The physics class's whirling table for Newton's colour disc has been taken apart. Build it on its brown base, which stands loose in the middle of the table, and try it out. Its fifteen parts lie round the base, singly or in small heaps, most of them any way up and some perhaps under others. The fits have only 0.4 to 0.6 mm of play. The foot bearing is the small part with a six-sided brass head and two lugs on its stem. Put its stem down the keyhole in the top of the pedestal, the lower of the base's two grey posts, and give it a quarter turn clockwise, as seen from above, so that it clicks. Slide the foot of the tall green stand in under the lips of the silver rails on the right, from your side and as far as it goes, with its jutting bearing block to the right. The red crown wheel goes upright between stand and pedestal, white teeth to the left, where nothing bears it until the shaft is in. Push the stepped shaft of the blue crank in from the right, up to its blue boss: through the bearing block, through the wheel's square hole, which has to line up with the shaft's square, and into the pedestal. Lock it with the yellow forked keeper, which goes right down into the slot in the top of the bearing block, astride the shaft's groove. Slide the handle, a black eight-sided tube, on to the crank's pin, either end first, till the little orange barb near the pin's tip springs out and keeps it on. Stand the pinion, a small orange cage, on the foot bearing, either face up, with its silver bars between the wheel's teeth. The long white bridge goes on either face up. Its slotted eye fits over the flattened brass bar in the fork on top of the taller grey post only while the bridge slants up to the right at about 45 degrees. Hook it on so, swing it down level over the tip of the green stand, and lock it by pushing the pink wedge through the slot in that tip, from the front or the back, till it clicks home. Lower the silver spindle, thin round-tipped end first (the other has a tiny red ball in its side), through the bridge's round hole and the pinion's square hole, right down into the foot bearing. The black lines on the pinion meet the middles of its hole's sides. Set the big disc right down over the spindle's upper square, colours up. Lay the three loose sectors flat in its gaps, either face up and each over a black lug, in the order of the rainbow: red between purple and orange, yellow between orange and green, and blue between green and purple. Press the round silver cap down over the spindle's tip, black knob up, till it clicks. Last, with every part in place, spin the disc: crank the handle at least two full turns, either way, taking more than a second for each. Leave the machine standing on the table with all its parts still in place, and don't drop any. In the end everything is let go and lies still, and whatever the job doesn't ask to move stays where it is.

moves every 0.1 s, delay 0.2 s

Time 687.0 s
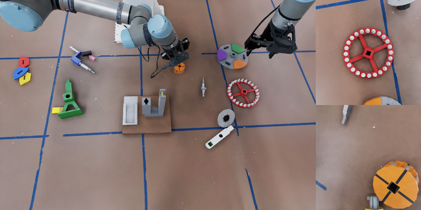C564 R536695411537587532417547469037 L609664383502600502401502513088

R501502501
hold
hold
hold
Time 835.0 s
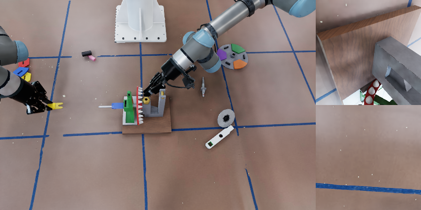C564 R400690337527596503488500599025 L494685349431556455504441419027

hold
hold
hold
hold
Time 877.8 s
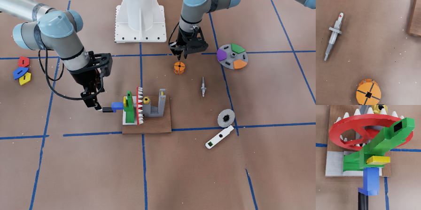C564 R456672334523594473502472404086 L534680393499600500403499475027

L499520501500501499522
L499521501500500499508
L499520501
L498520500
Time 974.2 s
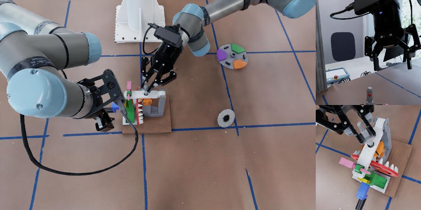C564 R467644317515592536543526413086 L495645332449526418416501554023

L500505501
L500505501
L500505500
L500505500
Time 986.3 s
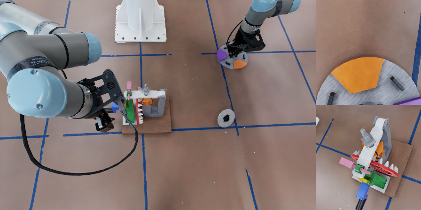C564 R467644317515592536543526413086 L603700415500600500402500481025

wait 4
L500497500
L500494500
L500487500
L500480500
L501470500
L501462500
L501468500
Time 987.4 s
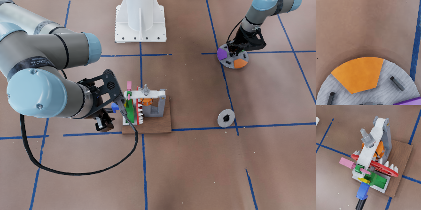C564 R467644317515592536543526413086 L603697415499600500402499481025

L501477500
L500486501
L500493501
L500496501
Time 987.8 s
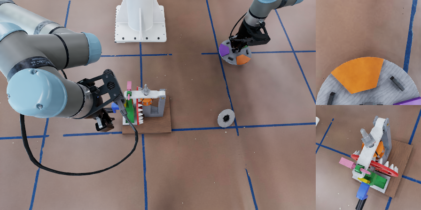C564 R467644317515592536543526413086 L603690415499600500402499481025

L500498500
hold
hold
hold
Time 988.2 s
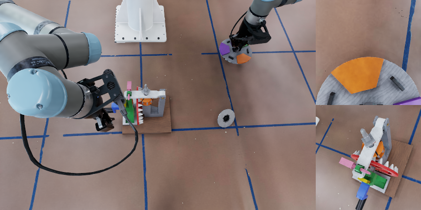C564 R467644317515592536543526413086 L603689415499600500402500481025

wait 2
R500501500
R500503498499500499500
R500506496497500499500
R500511494496500498500
R501516492494500498500
R502520490492500497500
R502523488490500496500
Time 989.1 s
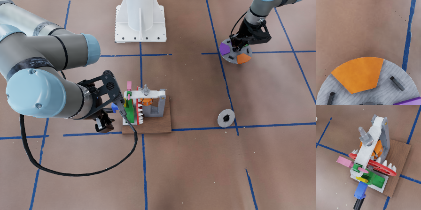C564 R467646315517593532543523413086 L603689415500600500402500481025

R503526486488500495500
R504527486487501493500
R505528486486501492500
R506527486485502490500
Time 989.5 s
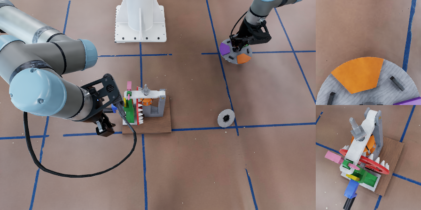C564 R468651312520595525544514411086 L603689415500600500402500481025

R507525487484503488500
R508523489484503486500
R509520492484504484500
R509516495485504483500
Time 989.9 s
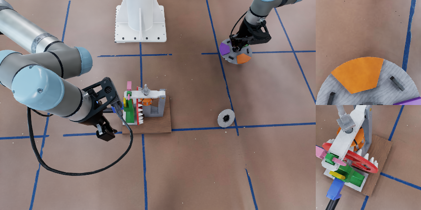C564 R469658309528595512543499410086 L603689415500600500402500481025

R509512499486505481500
R508507503487505479500
R507503507488505478500
R505499511489505477500
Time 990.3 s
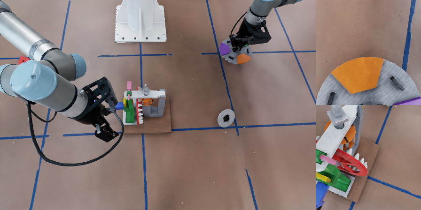C564 R472661307542591499538481410086 L603689415500600500402500481025

R503495514491505476500
R501491518492505475500
R499488520494504475500
R496485522495504476500
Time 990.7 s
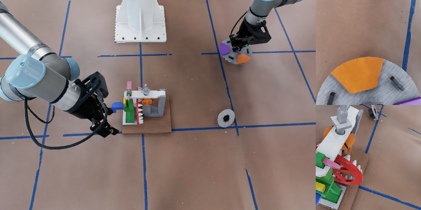C564 R473661309559580489529466411086 L603689415500600500402500481025

R494483524497503477500
R492483524498503478500
R492483524499502480500
R492484522500501482500
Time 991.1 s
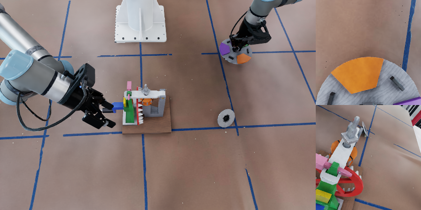C564 R472657315573566484519458411086 L603689415500600500402500481025

R492486520500501484500
R493488516500500487500
R494492512500500491500
R496495508500500494500
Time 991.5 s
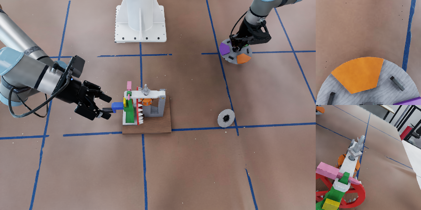C564 R470653320582554483511455411086 L603689415500600500402500481025

R498498505500500497500
R499499503
hold
hold
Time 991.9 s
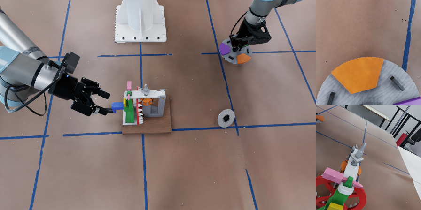C564 R469652321585550483509455411086 L603689415500600500402500481025

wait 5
L499500499500501500490
L494501495500503500490
L486503488500506499490
L476504479500510499490
L466505470500514499490
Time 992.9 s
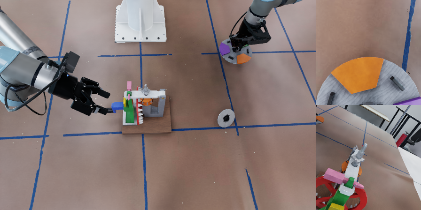C564 R469652322585550483509455411086 L602689414500600500402500483025

L456504461500518499490
L446501452500521499490
L437496444500524499490
L429489436500527499490
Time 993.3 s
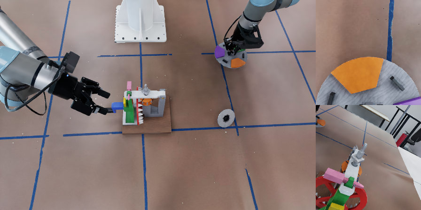C564 R469652322585550483509455411086 L594690407501600500400501495025

L422480430500530499490
L417469425500532499490
L414458423501533499490
L412446422501533499490
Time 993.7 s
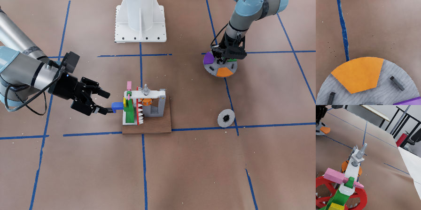C564 R469652322585550483509455411086 L574686389501600500402501522025

L433454440501525500490
L434446442501525500490
L435437443501526500490
L431425442500528500490
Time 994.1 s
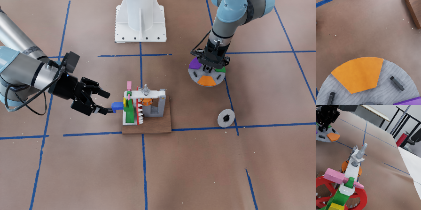C564 R469652322585550483509455411086 L557676374502600500410502543025

L430415442500530500490
L432408447500529500490
L437406453501528500490
L444408460501526501490
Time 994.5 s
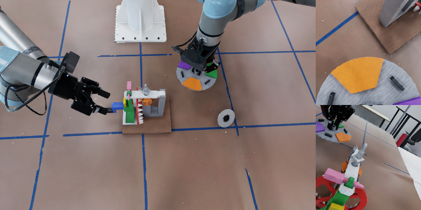C564 R469652322585550483509455411086 L538656359502600500424501565025

L452414468501523501490
L460424475500519501490
L469437482500515501490
L478454488500511500490
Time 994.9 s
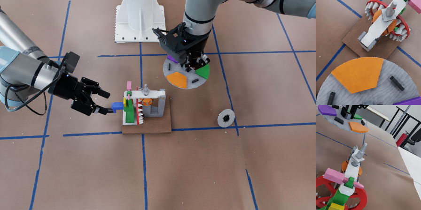C564 R469652322585550483509455411086 L527637351501600501437501578025

L486470492500507500490
L493483495500504500490
L496491497
L499495498
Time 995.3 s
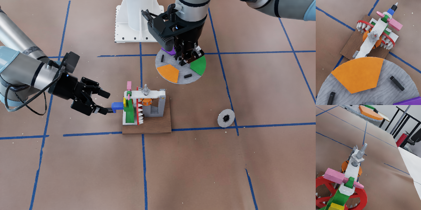C564 R469652322585550483509455411086 L522627349501600500444500583025

L499497498
L500498498
hold
hold
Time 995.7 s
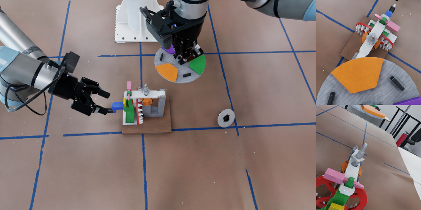C564 R469652322585550483509455411086 L522626348501600500445500584025

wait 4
L492503496500503500490
L472508484500511500490
L447515470500522500490
L425520460500532501490
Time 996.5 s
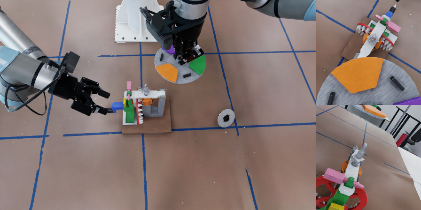C564 R469652322585550483509455411086 L520626346501600500447500585025

L415522457500536501490
L425519463500532501490
L445513475500523500490
L466508486500514500490
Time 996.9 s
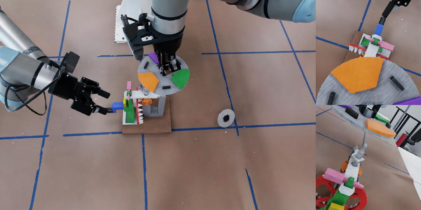C564 R469652322585550483509455411086 L504631337501600500469500595025

L481504493500508500490
L490503498500504500490
L495502500
L497501501
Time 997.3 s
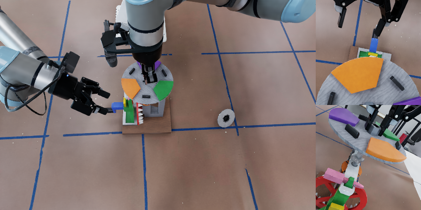C564 R469652322585550483509455411086 L496632334501600500480500598025

L498501501
hold
hold
hold
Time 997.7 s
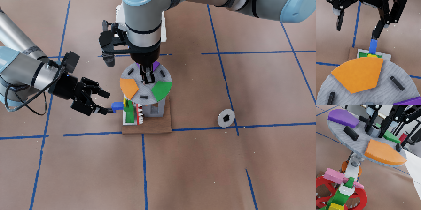C564 R469652322585550483509455411086 L495633334501600500481500598025

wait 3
L500501500
L500504500
L500507500
L500511500
L501514500
L501513499
L501511499
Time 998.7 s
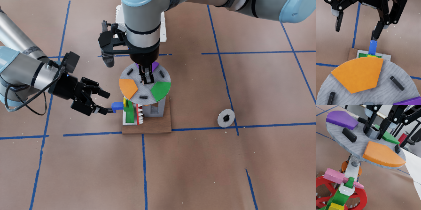C564 R469652322585550483509455411086 L495634334500600500481500598025

L501509500
L501507500
L502507500
L502506500
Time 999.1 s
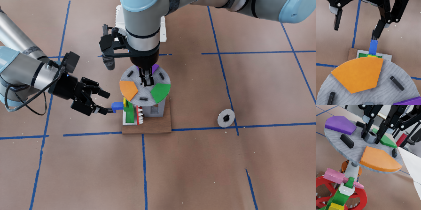C564 R469652322585550483509455411086 L495636334500600500481500598025

L502506500
L501506500
L501508500
L501510500
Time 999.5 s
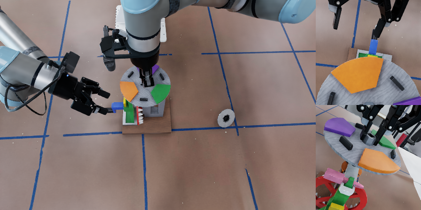C564 R469652322585550483509455411086 L495637334500600500481500598025

L501512500
L501513500
L501511500
L501510500
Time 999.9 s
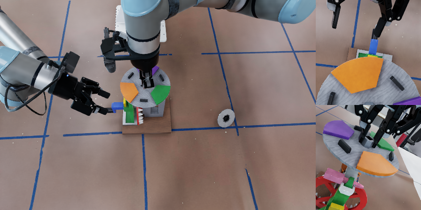C564 R469652322585550483509455411086 L495639334500600500481500598025

L501508500
L501507500
L501507500
L501506500
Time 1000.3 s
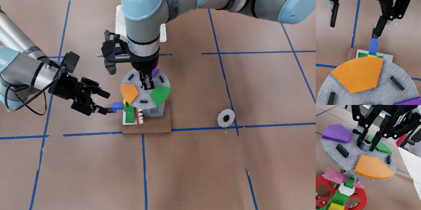C564 R469652322585550483509455411086 L495641334500600500481500598025

L501506500
L501506500
L501506499
L501507499
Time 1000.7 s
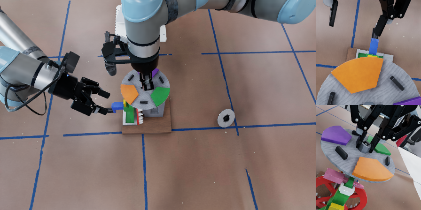C564 R469652322585550483509455411086 L495642334500600500481500598025

L501507500
L502507500
L502507500
L502506500
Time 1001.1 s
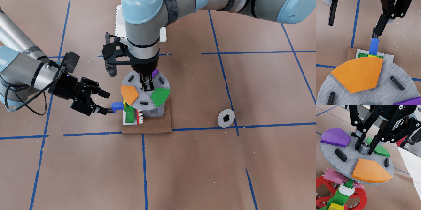C564 R469652322585550483509455411086 L495643334500600500481500598025

L501506500
L501506500
L501506500
L501506500
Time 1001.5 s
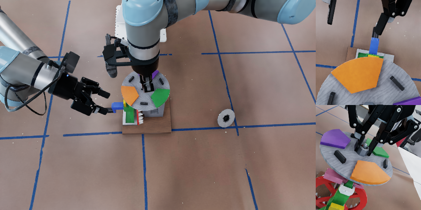C564 R469652322585550483509455411086 L495644334500600500481500598025

L501506500
L501506500
L501506500
L501506500
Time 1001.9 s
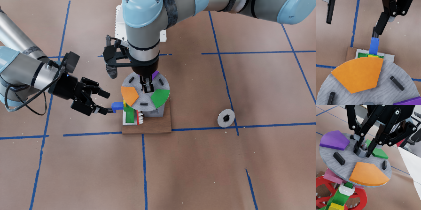C564 R469652322585550483509455411086 L495645334500600500481500598025

L501505500
L502504500
L502504500
L502503500
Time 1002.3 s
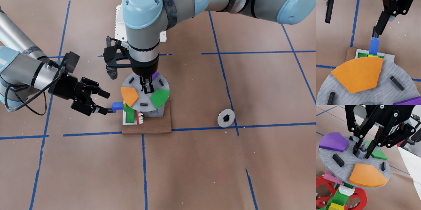C564 R469652322585550483509455411086 L495646334500600500481500598025

L501503500
hold
hold
hold
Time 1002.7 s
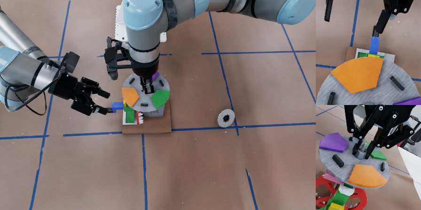C564 R469652322585550483509455411086 L495647334500600500481500598025

hold
L501501500500500500514
L501501501500500500510
L501501501500500500510
L501501501501500500510
L500500500501500500505
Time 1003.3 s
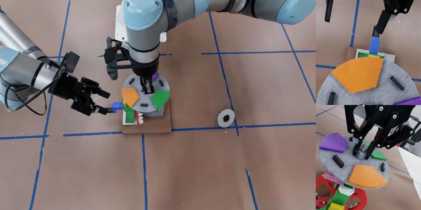C564 R469652322585550483509455411086 L495647334500600500481500598029

hold
L499498500
L500498499
L500498499
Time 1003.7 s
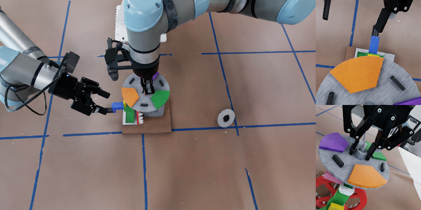C564 R469652322585550483509455411086 L496647334501600501481499598035

L500498499
hold
hold
L500484500
